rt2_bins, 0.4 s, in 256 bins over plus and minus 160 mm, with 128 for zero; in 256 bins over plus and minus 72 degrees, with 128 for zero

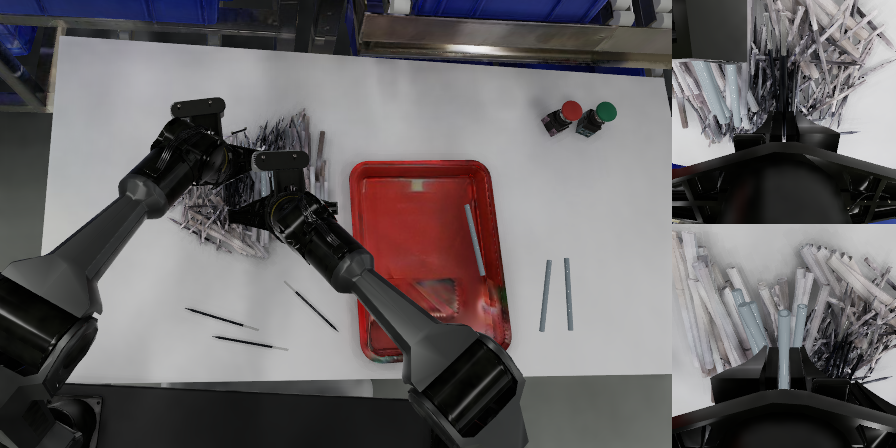R 356 27 68, 33 18 -93, -21 97 11, 8. L 411 115 68, 23 -9 -97, -20 97 -14, 3. Camera 149 23 863, 23 -12 -97, 7 -99 14

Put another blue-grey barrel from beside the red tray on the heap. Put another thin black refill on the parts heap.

0 127 128 129 128 129 128 255 128 128 128 128 128 128 255
